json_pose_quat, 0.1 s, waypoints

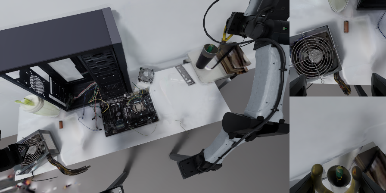R 474 -498 389, 75 -38 -54, -46 -89 -1, 52. L 299 434 251, 46 -1 -89, 0 -100 1, 74. Camera 149 -10 771, 35 -12 -93, -33 -95 0
{"right": {"position": [0.474, -0.498, 0.389], "rotation": [0.109, 0.853, -0.213, 0.464], "gripper": 0.052}, "left": {"position": [0.299, 0.434, 0.251], "rotation": [0.004, 0.972, 0.003, 0.237], "gripper": 0.074}}

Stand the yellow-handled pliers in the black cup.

{"right": {"position": [0.478, -0.500, 0.388], "rotation": [0.111, 0.854, -0.214, 0.461], "gripper": 0.038}, "left": {"position": [0.300, 0.434, 0.251], "rotation": [0.004, 0.972, -0.004, 0.234]}}
